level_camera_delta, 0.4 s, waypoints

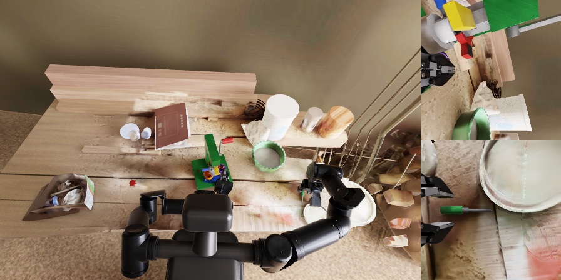R 571 1241 486, 2 100 9, -99 0 16, 42. L 103 1146 554, 16 14 98, 96 21 -19, 0. Camera 1276, 2 83 56, 100 -2 0

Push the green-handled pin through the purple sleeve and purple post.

R500515501500500500499 L500500500500500500500
